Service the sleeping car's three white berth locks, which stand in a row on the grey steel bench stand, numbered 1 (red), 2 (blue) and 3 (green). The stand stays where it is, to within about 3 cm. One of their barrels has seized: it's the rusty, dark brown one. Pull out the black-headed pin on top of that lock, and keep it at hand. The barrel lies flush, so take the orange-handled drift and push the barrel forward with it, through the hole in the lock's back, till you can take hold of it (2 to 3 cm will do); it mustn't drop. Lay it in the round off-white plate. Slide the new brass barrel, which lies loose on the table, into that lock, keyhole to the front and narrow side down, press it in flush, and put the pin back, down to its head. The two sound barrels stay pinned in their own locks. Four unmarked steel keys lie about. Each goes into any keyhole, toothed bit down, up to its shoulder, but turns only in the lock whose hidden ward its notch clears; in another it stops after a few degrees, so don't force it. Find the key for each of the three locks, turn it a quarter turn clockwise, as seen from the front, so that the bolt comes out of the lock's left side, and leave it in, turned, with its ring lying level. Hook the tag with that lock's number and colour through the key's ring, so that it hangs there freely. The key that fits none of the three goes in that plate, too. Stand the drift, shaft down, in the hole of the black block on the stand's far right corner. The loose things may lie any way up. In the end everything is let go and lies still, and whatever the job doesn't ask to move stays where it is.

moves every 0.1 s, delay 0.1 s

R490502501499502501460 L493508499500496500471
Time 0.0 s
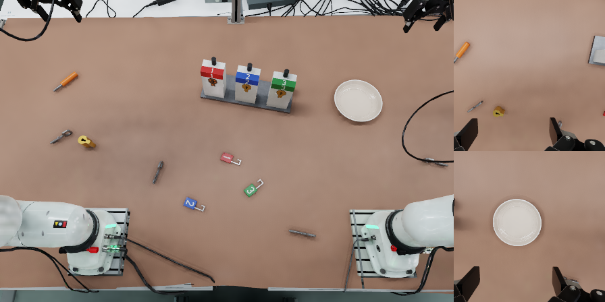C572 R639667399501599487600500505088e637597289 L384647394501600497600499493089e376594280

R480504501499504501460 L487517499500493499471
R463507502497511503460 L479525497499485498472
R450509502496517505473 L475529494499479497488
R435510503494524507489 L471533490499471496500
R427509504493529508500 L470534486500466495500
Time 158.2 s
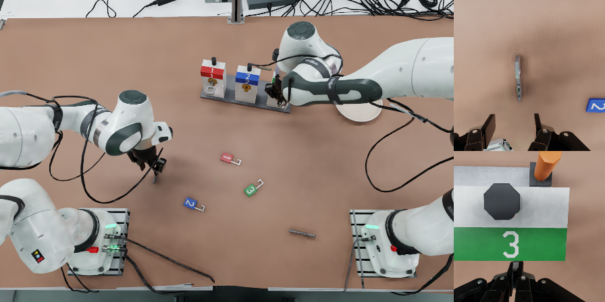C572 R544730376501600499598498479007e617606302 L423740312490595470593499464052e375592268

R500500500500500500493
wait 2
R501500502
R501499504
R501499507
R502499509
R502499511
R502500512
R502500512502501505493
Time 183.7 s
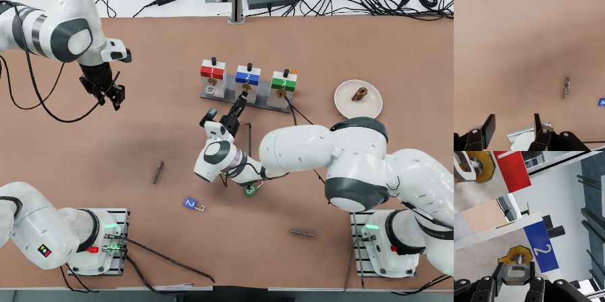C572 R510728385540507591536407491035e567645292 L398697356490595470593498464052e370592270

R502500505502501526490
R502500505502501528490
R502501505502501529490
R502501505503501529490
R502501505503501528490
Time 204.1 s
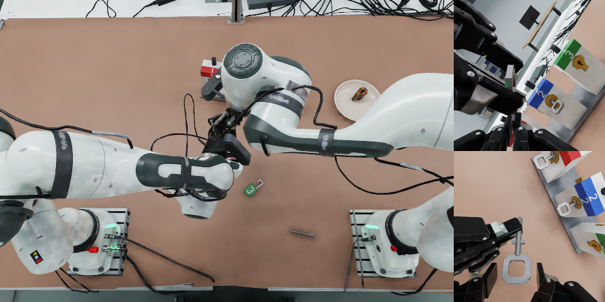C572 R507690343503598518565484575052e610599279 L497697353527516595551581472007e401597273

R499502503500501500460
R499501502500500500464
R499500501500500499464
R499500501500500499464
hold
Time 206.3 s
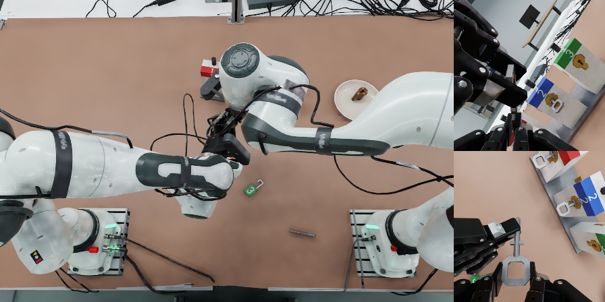C572 R507691344504598518565484574035e609600280 L497697353527516595552581471013e401597272

L499500501500500500512
R499498498 L496504505
R499497498 L494506506
R499498498 L494506506
R500498498 L495506505
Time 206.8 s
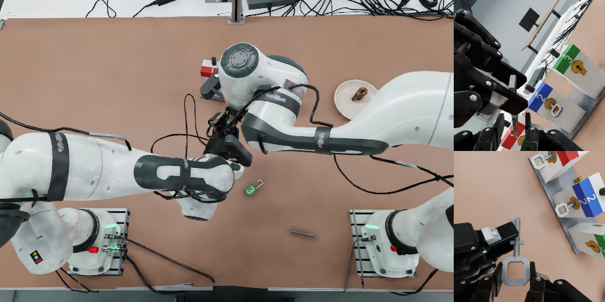C572 R507691344505598518565483574035e609600281 L498696352528516595552580471030e400597272

R500499497 L496506504
R500499497 L497506502
R500499497 L499505501
R500499497 L497502491
R500499497 L496499480
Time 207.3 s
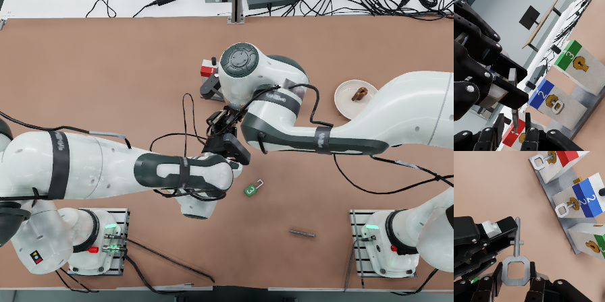C572 R507691344504598518565483574035e609600281 L496697353527516595552581471030e400597272

R500499497 L492496467
R500499497 L489492456
R500499497 L484486454501498500500
R501499497 L481481455502497500500
R501500498 L474479458500491503500
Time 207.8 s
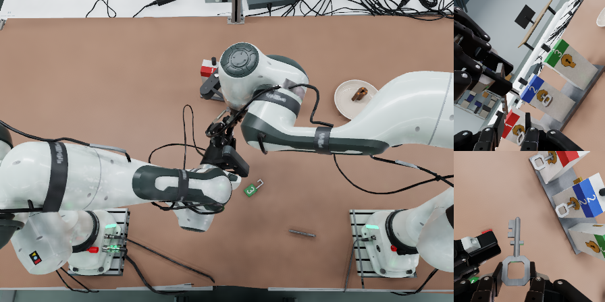C572 R506691344504598518565483574035e609600281 L496699342528519594550581469030e399596269

L468480459499486506500
R501501499 L462481461495479510500
R502501499 L458483463492475512500
R502501499 L454485466488472513500
R502501499 L451487469485471514500
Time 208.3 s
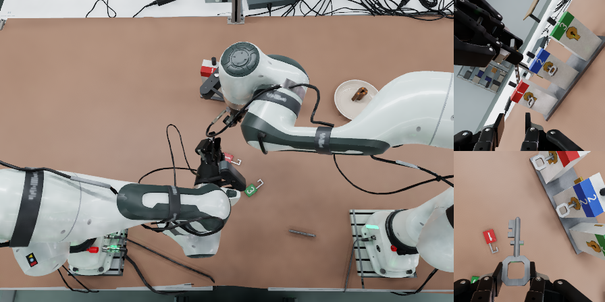C572 R506691344504598518565484574035e609600280 L483697329505527596547584474030e395594262

R502501499 L446489474481471513500
L441491477478471512500
L437491482475472509500
L433491488472473507500
R506504502502501497490 L430492498470475502500
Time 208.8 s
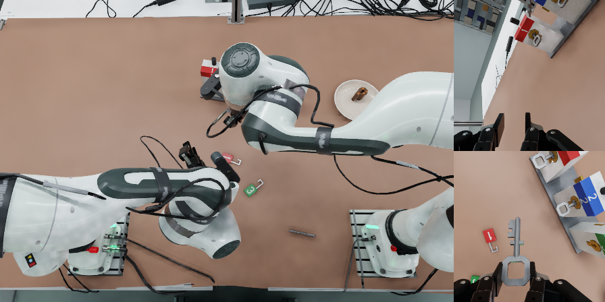C572 R507691344504598518565484574035e609600280 L462697321465548581543585468030e390593260

R512509505504502494490 L427492504469476499500
R518512506509504488490 L426494512468478494500
R522513509513506483490 L426498517467480489500
R525514509518508478490 L428501524468482483500
R525517510520509474490 L431502529469484479500
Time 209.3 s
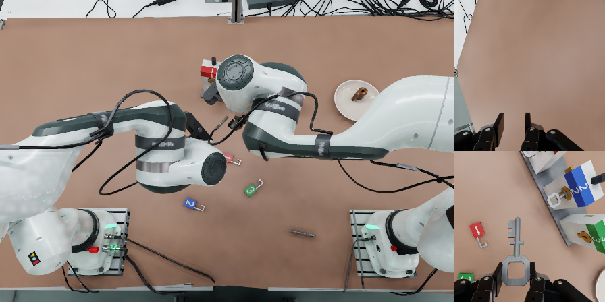C572 R513694343515596524565472571035e608600280 L437696328447574542555568451030e376592257

R526522512522510471490 L438502532473487475500e456505479
R525526514524511469490 L445502533477489472500e464505482
R524531517525511468490 L455502531482491472500
R522535518525511468490 L463502528486493472500
R521540520526511468490 L472502523491495474500
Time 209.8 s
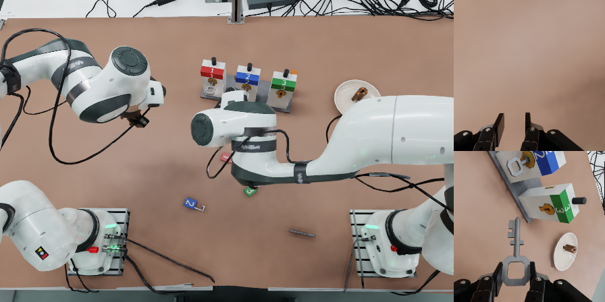C572 R527702343551575542554434552035e597606281 L413697345468595507578530446030e362593254

R520543522526511468490 L479501519494496475500
R517543523526510469490 L482500515496497479500
R514542524525509470490 L484498512498498482500
R509537525524508472490 L486497507499498487500
R505532525523508474490 L489497503499499490500
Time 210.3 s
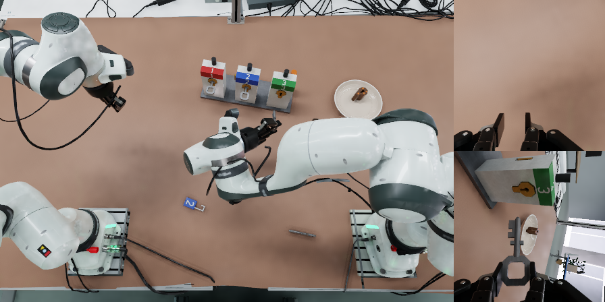C572 R539718347579536549527407525035e576626285 L401698357493600500585506448030e357594254

R502526527521507477490 L497496497499499493500
R500522528520506480490 L503496493499500495500
R499515532515504486490 L507496492499500495500
R498509535511503491490 L508496491499500496500
R497502533508501494490 L508496491499500496500
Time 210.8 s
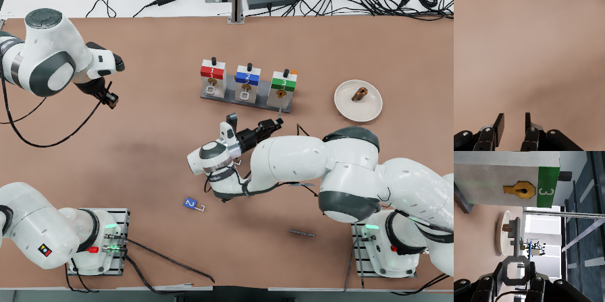C572 R544728355588506546504400505035e564650287 L397698359496600500586503449030e356594253

R497496530505500496490 L508496491499500496500
R496495521503500497490 L507496492499500497500
R497497514502500497490 L505497493
R496499510501500497490 L503498495
R497500508501499496490 L501499496
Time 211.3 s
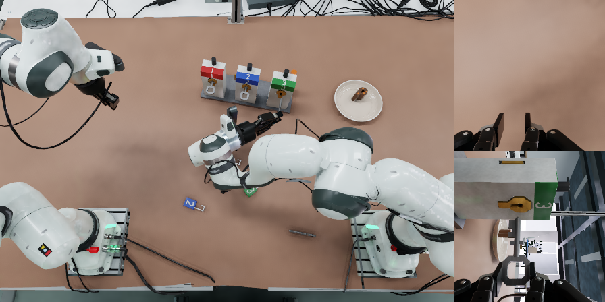C572 R544728362589503545503400501035e563655289 L399698357500600500586500449030e355595252

R497500508501499496490 L501499498
R497501508501499496490
R498502506501500497490
R499503504
R499502502
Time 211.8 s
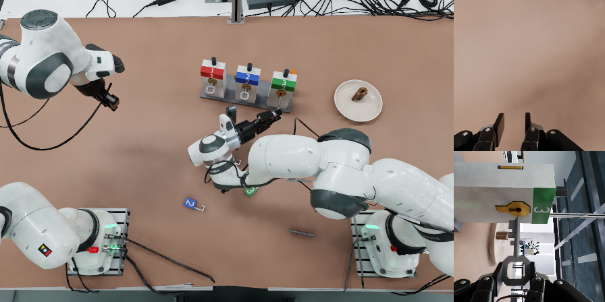C572 R544728363589500546500400500035e562657289 L399697356500600499586500449030e354595251

L499500502
L499500502
R499498499 L499500502
R500498499 L499500502
L499500502
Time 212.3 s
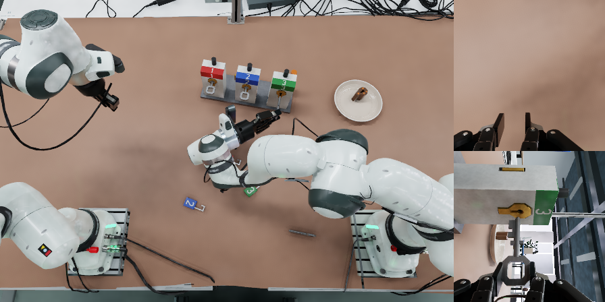C572 R543728364589500545500400500035e562659290 L399697356500600499586500449030e354595251

L499500502
R502499500 L499500502
R502499500 L499500502
R502499500 L499500502
L499500502
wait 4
L500501501
hold
hold
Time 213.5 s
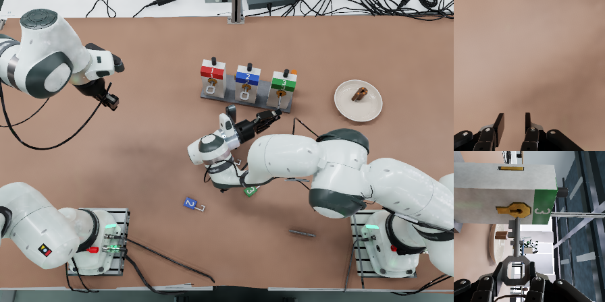C572 R544728364589500545499400500035e562659290 L399697356500600499586500449030e354595251

hold
hold
R499501501
hold
hold
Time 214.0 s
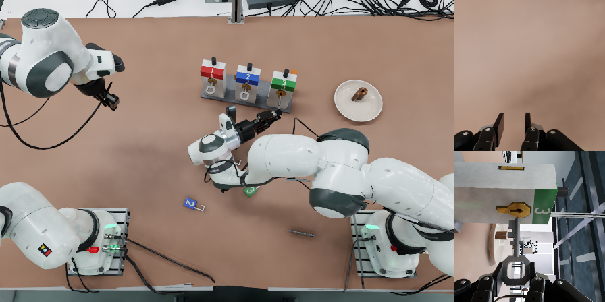C572 R544728364589500546499400501035e562658290 L399697356500600499586500449030e355595252

R500501502502499500490
R500501504504499500490
R501501506504499500490
R501501507504500500490
R502502508503500500490
R501502509
R501502508
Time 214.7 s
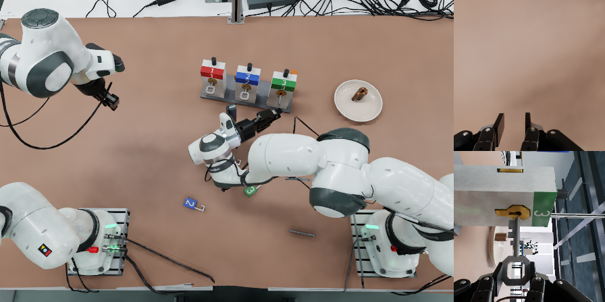C572 R544728365589500546500400500035e562658290 L399697356500600499586500449030e355595252

R500502506
R499502505
R499501504
R499501504
R499502504
R499502504
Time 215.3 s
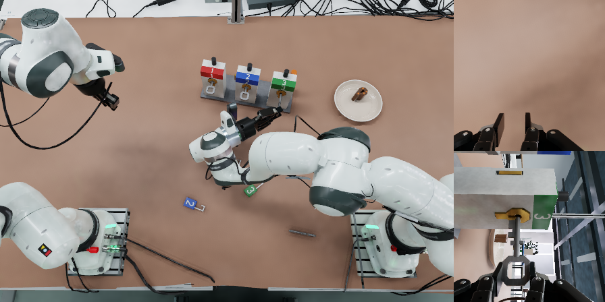C572 R545728367589500546500400499035e563658291 L399697356500600499586500449030e355595252

R499502503
R498502502
R498502501
R498501501
R497501501
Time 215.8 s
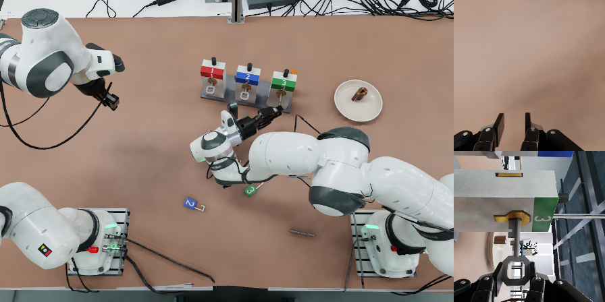C572 R545728368589499546499400498035e563659291 L399697356500600499586500449030e355595252

R498500502
R498500502
R499500504
R499500506
R499499506
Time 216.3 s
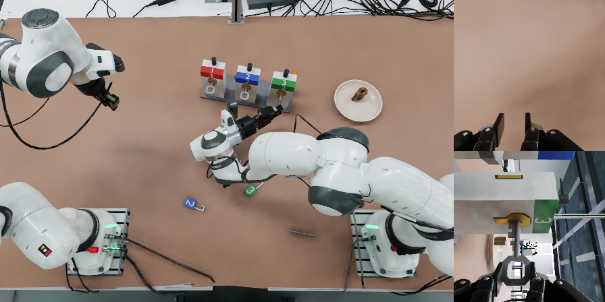C572 R545728369589498546499400497035e562660291 L399697356500600499586500449030e355595252

R500500507
R500500508
R500500508
R500500509
R500500510
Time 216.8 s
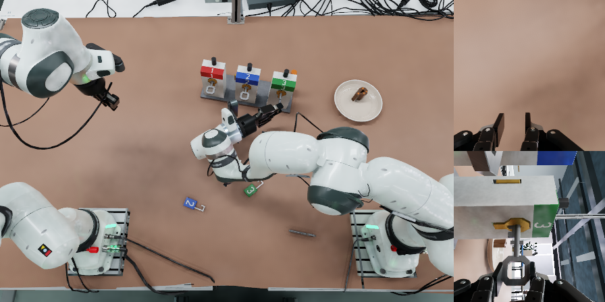C572 R545728371588498547500400496035e563660292 L399697356500600499586500449030e355595252

R500499509
R500499510
R500499510
R500499509
R500499510497501499490
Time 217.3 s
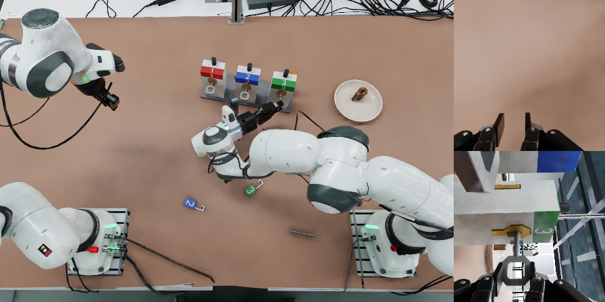C572 R546729373589498546500400495035e563661293 L399697356500600499586500449030e355595252

R500499511497501499490
R500499509497500499490
R500499510497500499490
R500499510497500499490
R501499510496501499490
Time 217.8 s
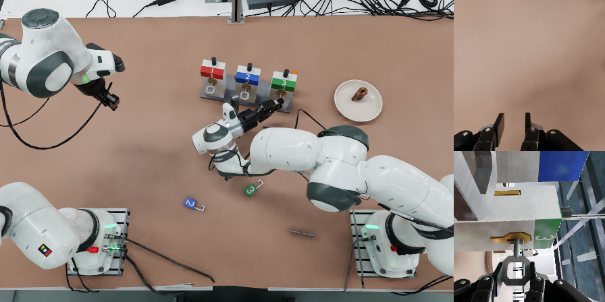C572 R547729376588498547500400494035e563662293 L399697356500600499586500449030e355595252

R501498511496501499490
R501499512496501499490
R500500500500500500490
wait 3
R500499502
R499498504
R500498507
R500498509
R501498510
R501498512
R501499511500500504490
R501499511500500509490
R501500511501500513490
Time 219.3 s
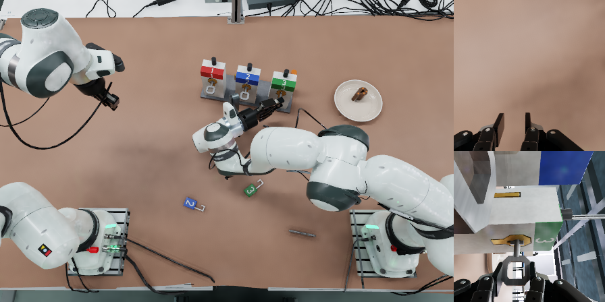C572 R547729377589498546501400494035e563661294 L399697356500600499586500449030e355595252

R501500511501500517490
R502500511500499518490
R502499511499499517490
R502499511499498516490
R502500511500498515490
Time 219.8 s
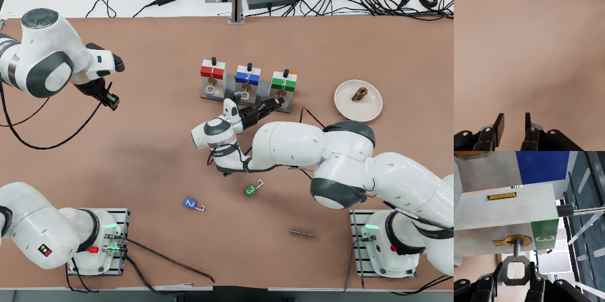C572 R547729377589508545514401491035e565656295 L399697356500600499586500449030e355595252

R502500511500498514490
R501500511500498514490
R501500508500498514490
R500500505500498515490
R500500505500498512490
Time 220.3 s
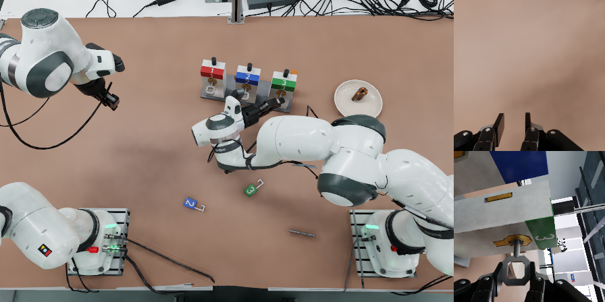C572 R546729377587517546525404489035e567649295 L399697356500600499586500449030e355595252

R501500505499499512490
R501500505500499512490
R500501505501499518490
R500502505502499524490
R500502505503498530490
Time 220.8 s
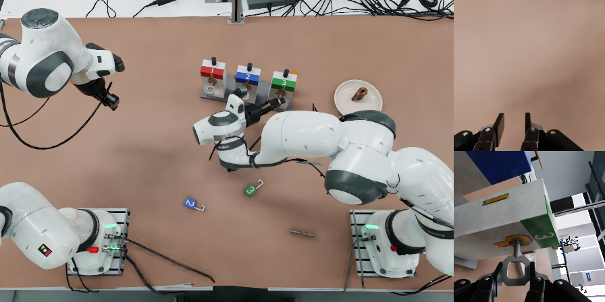C572 R546730377584526547536408486035e570642295 L399697356500600499586500449030e355595252

R499502506503498533490
R499502506503498534490
R499502506503497533490
R499502506503497533490
R499502506504497533490
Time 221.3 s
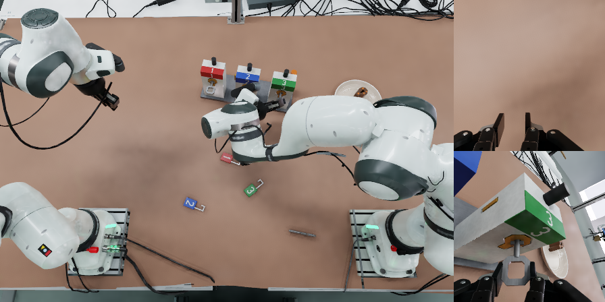C572 R546730377572549550564426480035e580626294 L399697356500600499586500449030e355595252

R498502506504497533490
R498502506504497532490
R497502506505497532490
R497501506506496531490
R497501506506496531490
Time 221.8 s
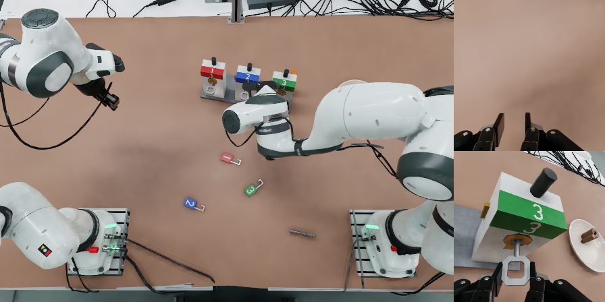C572 R545731377550568554586456476035e593612292 L399697356500600499586500449030e355595252

R497501506506496530490
R496500506505497530490
R496500506505497530490
R496499506504497527490
R496498506504498524490
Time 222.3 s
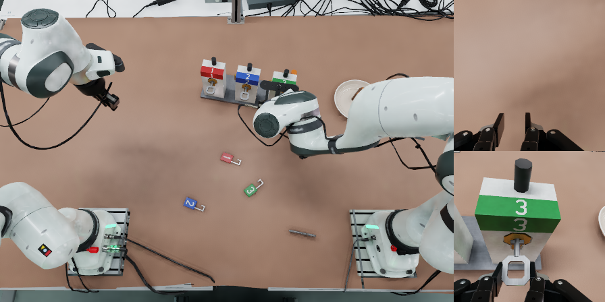C572 R544732377523576561596491475035e605604288 L399697356500600499586500449030e355595252

R496498506503498521490
R496498506503499519490
R496497506503499518490
R496498506503499518490
R496498506503500518490
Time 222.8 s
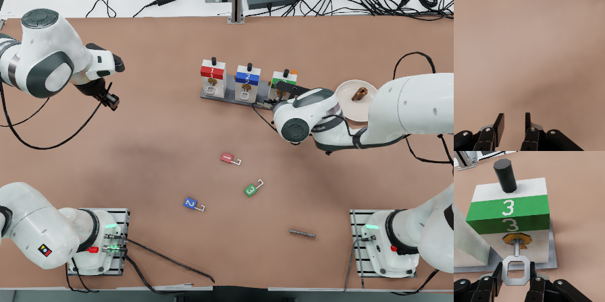C572 R544732377503576565596516477035e610601287 L399697356500600499586500449030e355595252

R500500500500500500490
R500500500500500500490
R500499499
hold
hold
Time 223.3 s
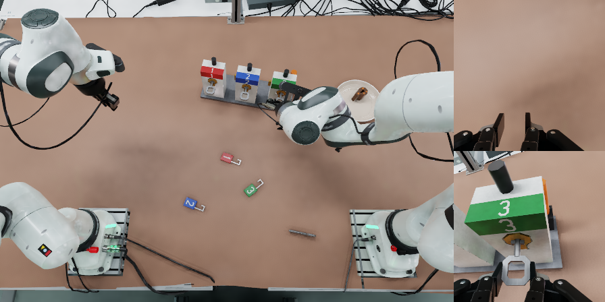C572 R544732377497575567595522479035e612601287 L399697356500600499586500449030e355595252

R500499500499501497490
R500499501498501494490
R500499501497502490490
R499499502497502488490
R499499502497502486490
R499498503497502486490
R498498503498502489490
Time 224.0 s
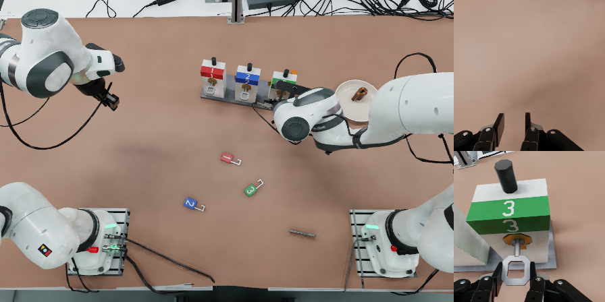C572 R544732377506576564597511477035e610601287 L399697356500600499586500449030e355595252

R498498503499501493490
R498498503499501496523
R498498503499501498523
R498498503499501498523
R498498503499501498517
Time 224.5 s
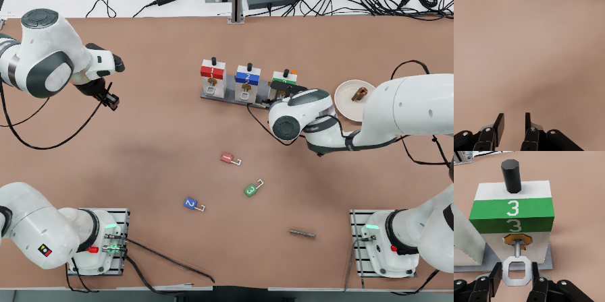C572 R544731378512576564597505476047e609602287 L399697356500600499586500449030e355595252

R498499501
hold
R499500498
R500500497
R500499497
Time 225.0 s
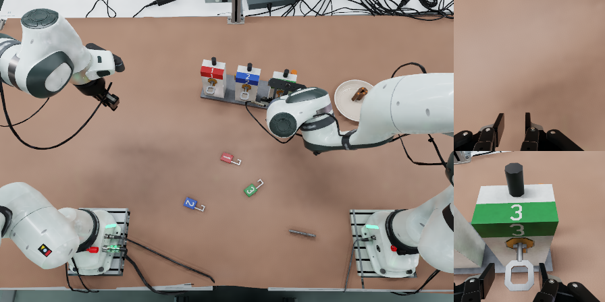C572 R543731379513577563597503476058e608603288 L399697356500600499586500449030e355595252

R500499498
hold
hold
R500491493
R499484487
R498474480
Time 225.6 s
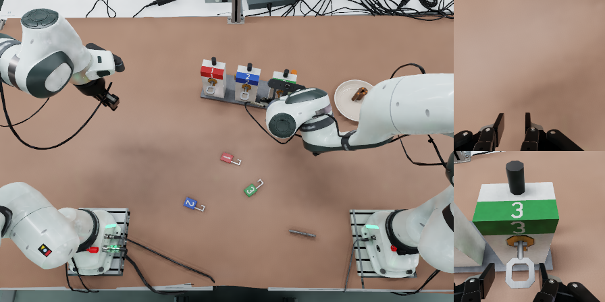C572 R543731378513577562597503475058e608602287 L399697356500600499586500449030e355595252

R498466474500498500500
R501460460495491497494
R504458447490484494494
R509461432486477491494
R513463423484472489500
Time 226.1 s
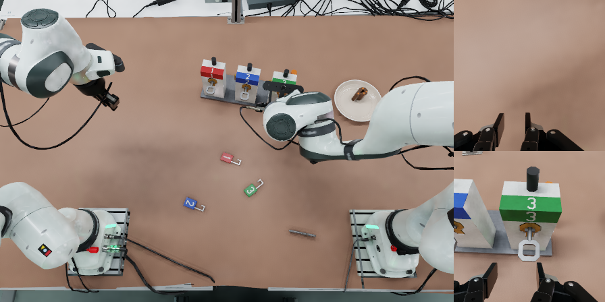C572 R538722367511581558599497485052e614598280 L399697356500600499586500449030e355595252

R516470413483470488500
R518476407482469488500
R519483404483469488500
R519488404484470489500
R520493406484471489500
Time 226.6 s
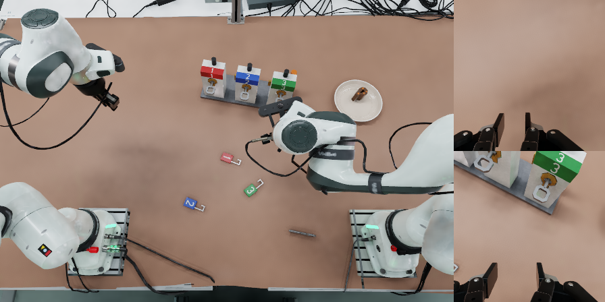C572 R540713334507592538595483526052e629593266 L399697356500600499586500449030e355595252

R520497408484471489500
R520501410484471490500
R520504412484472490500
R521510414484471490500
R521514416483470489500
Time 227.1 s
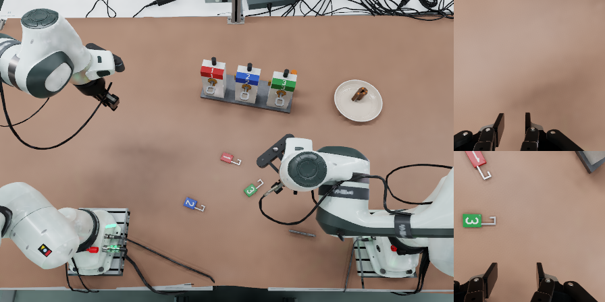C572 R544714297511598518575480564052e639592259 L399697356500600499586500449030e355595252

R521519424483471489500
R520522432483471489500
R518526446484474490500
R515530457485476490500
R513534468487479491500
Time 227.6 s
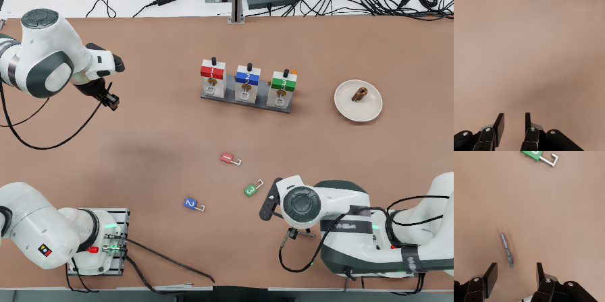C572 R552721267522598501542490590052e639592259 L399697356500600499586500449030e355595252

R513537475489482492500
R511538484492488495500
R508538491496493497500
R506534497498497500500
R506529499
